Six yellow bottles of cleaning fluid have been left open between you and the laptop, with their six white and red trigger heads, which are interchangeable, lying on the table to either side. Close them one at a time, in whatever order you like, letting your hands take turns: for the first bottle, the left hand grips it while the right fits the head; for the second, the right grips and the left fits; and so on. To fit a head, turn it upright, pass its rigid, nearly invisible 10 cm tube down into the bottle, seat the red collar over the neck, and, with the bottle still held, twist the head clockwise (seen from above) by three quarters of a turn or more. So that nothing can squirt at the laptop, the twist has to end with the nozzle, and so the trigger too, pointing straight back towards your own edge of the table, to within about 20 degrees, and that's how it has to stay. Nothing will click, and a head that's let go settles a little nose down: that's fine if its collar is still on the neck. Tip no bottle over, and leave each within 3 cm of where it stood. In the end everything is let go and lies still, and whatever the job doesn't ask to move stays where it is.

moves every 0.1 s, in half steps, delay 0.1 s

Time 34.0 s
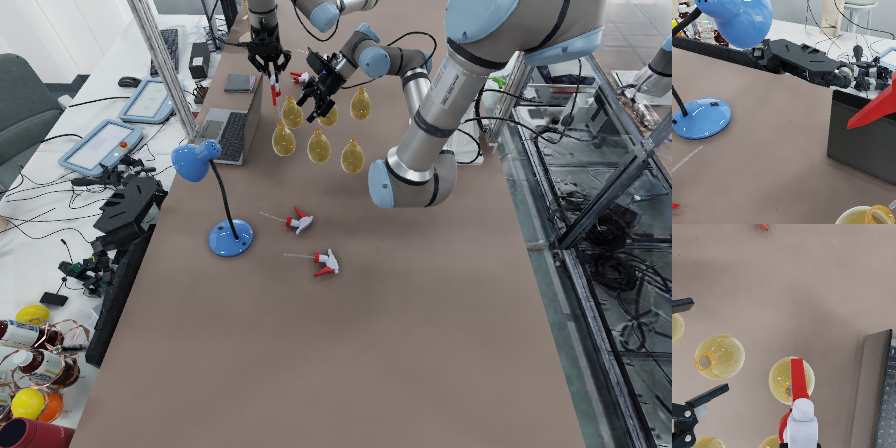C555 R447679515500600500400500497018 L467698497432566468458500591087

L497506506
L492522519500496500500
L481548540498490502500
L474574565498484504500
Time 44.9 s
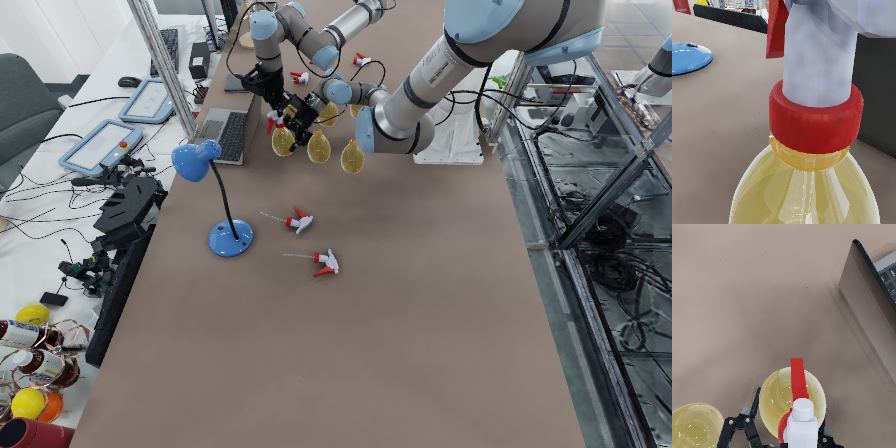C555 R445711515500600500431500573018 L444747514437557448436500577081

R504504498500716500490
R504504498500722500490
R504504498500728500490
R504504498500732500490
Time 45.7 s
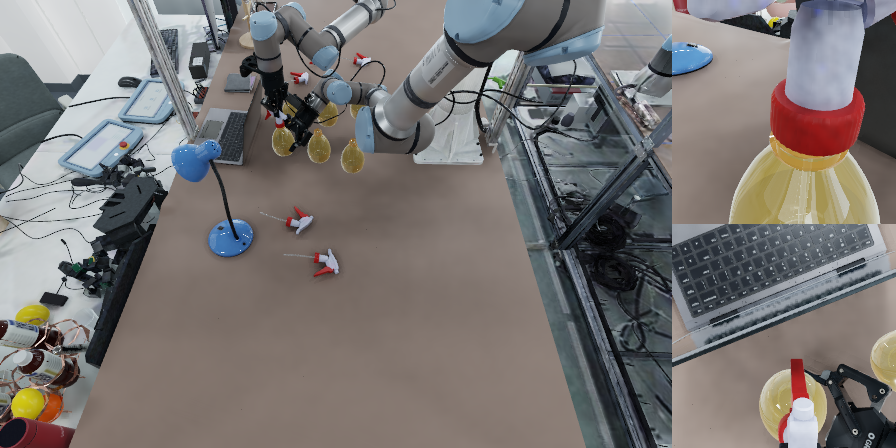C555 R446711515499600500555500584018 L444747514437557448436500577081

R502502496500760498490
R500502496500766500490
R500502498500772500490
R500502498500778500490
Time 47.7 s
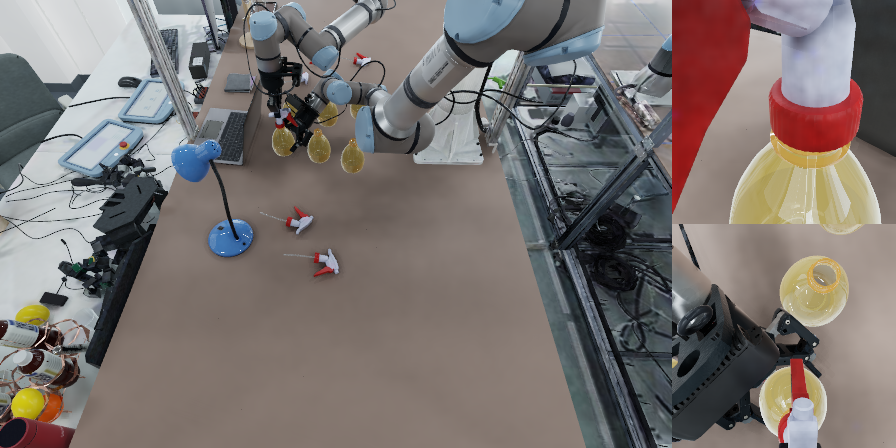C555 R446711514500600500492500400018 L444748514437557447436500577088

hold
hold
hold
hold
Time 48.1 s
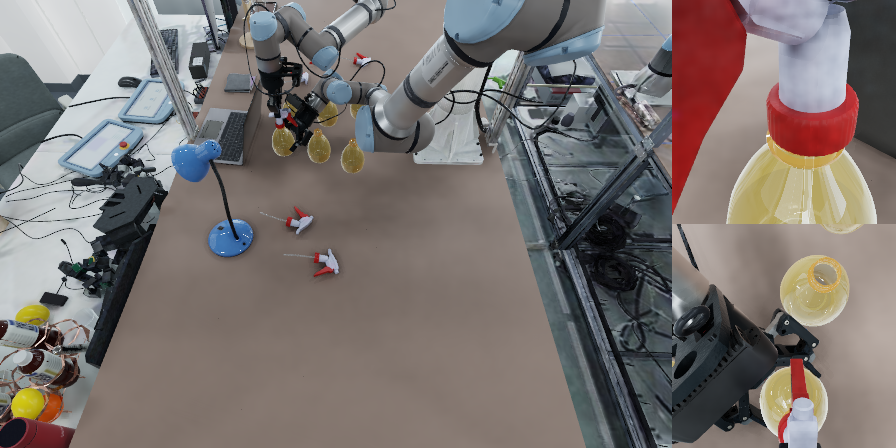C555 R446711515500600500491500400018 L444747514437557447436500577088

hold
hold
hold
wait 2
R502498498500500500532 L504496500
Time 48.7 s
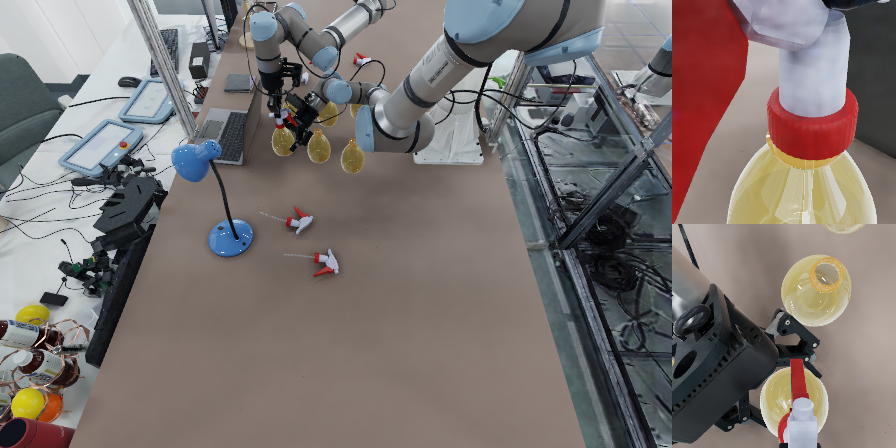C555 R446711515500600500492500400018 L444747514437557447436500577088

R502498498500500500532 L506492501
R500498498500500500532 L508488505
R500498498500500500532 L511484507
R500498498500500500529 L513482507
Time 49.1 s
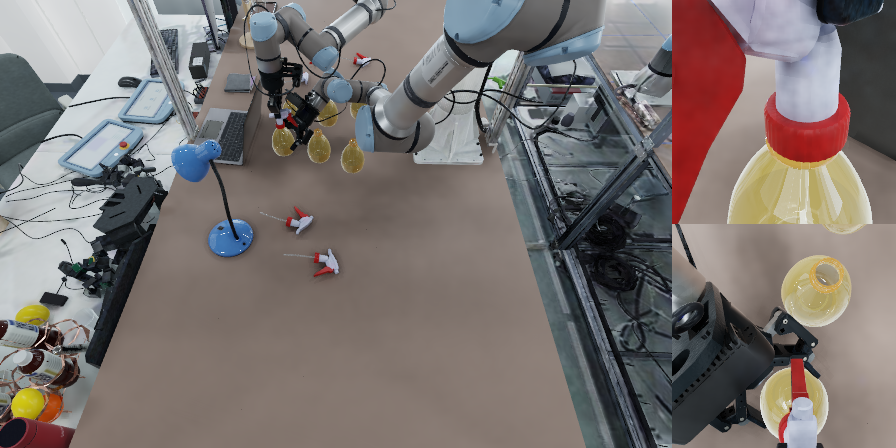C555 R446712515500600500492500400028 L444746515437557448436500577088

R500498498500500500513 L515480509
L515478509
L517476509
R500466500 L530456519
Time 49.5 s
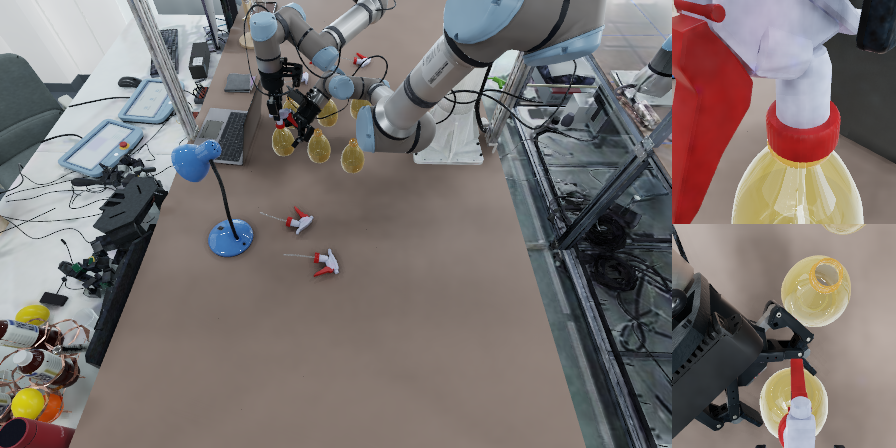C555 R446711515500600500492500400049 L446744516437557448436500577088

R500434500 L543436530
R500402500 L554418541
R496376502 L562406547
R494366503 L565398552
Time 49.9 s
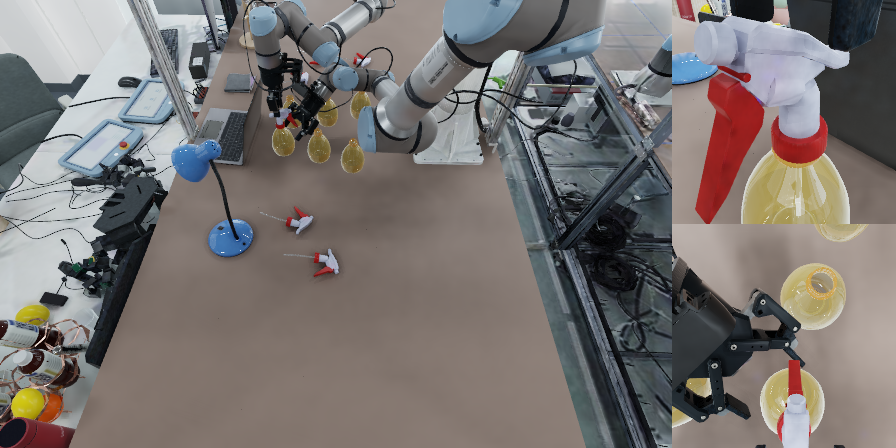C555 R446706514500600501492501400049 L451737519437557447436501577088

R496360502 L567392558
R496392502 L552416546
R496424504 L535442531
R496456504 L520466518
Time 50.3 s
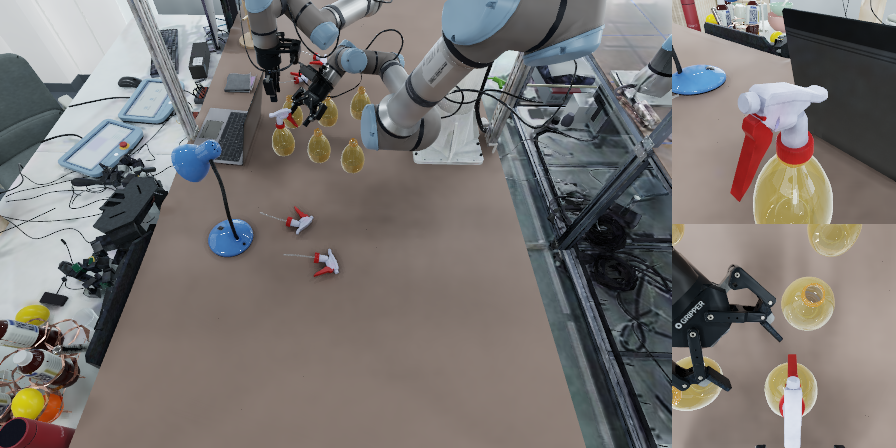C555 R446691514500600501492501400049 L458726526437557447436501577088

R496476504 L509482509
R496486502 L505490506
R496492502 L502494504
R496494502 L500496502
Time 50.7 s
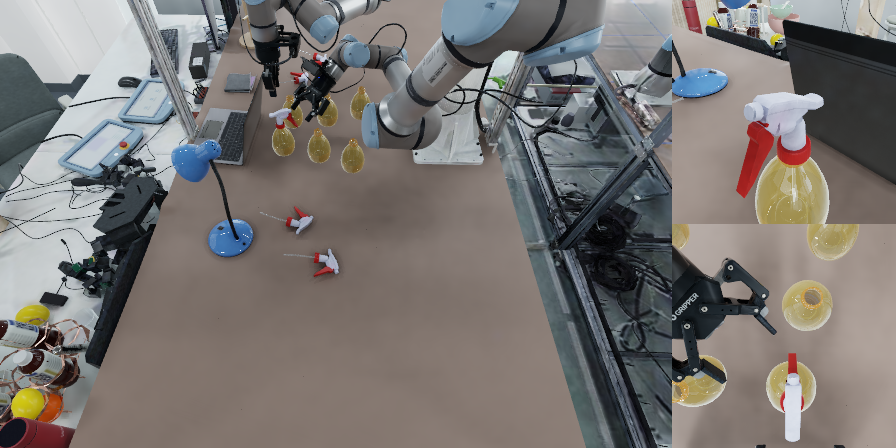C555 R446687514500600500492501400049 L460723527437557447436501577088

R496498502
hold
hold
hold
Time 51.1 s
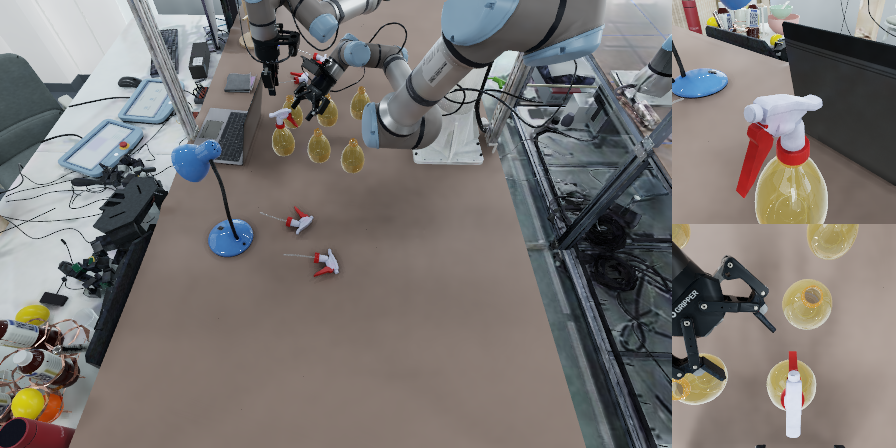C555 R446686514500600500492500400049 L460722527437557447436500577088

hold
R497508510
R490526541498494502500
R480550590498488502500
R471578649498480504500
R466600708497472506500
R471612764497464508500
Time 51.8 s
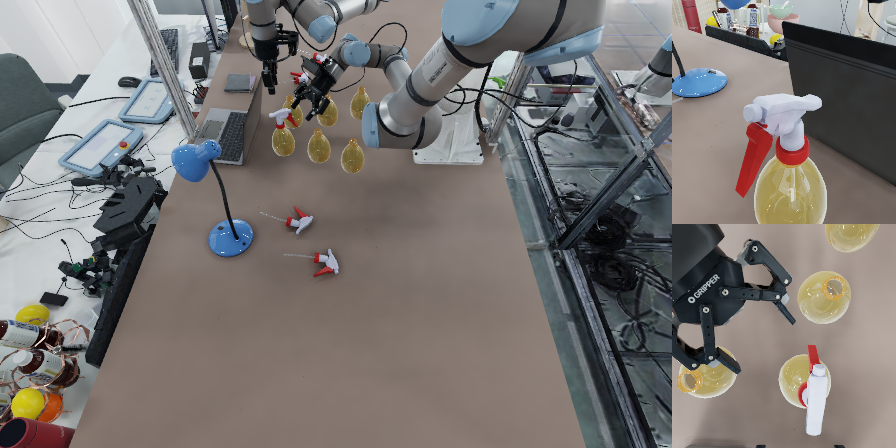C555 R444691523499600499496499400049 L460722528437557448436500577088

R479590719499470506500
R492588750499466508500
R510582774499464510500
R514562722499472508500
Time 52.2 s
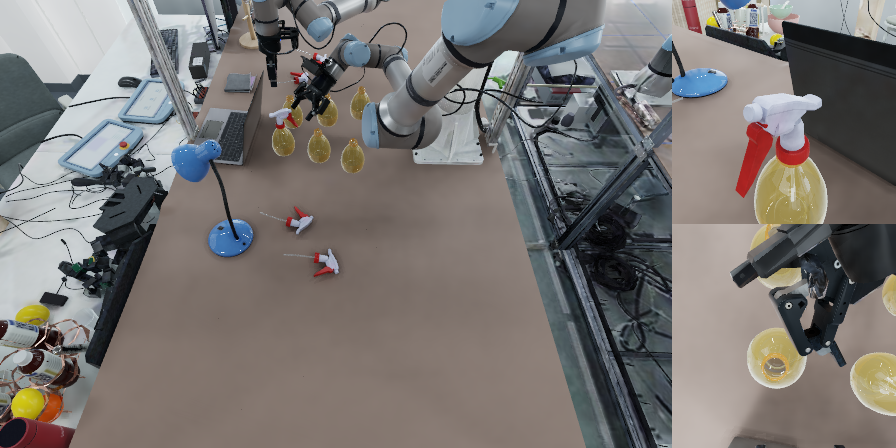C555 R440703552496600498510498401049 L460722527437557448436500577088

R530556750499468508500
R550546765499464510500
R545532711499470508500
R560524724499468508500
